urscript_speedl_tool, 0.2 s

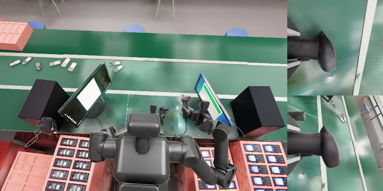R 302 1089 455, -37 58 72, 90 40 15, 44. L 157 1411 527, 51 67 54, 86 -41 -30, 44. Camera 1441, 0 89 46, 100 0 0

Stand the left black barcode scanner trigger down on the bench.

speedl(in_tool([0.000, 0.000, 0.000, 0.00, 0.00, 0.00]), a=5) # right
rq_move(208) # right
speedl(in_tool([0.000, 0.000, 0.000, 0.00, 0.00, 0.00]), a=5) # left
rq_move(206) # left
